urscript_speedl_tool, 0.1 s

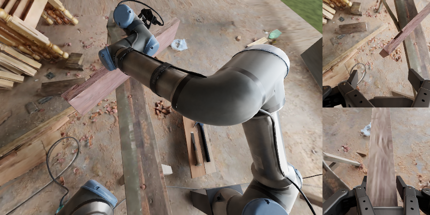R -25 532 703, 29 75 59, 79 16 -60, 52. L -378 267 177, -7 88 48, 99 1 13, 88. Camera 1118, 7 89 46, 100 -8 0

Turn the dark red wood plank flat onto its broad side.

speedl(in_tool([0.005, 0.045, -0.005, 0.17, 0.00, 0.17]), a=5) # right
rq_move(103) # right
speedl(in_tool([0.000, 0.000, 0.000, 0.00, 0.00, 0.00]), a=5) # left
rq_move(0) # left
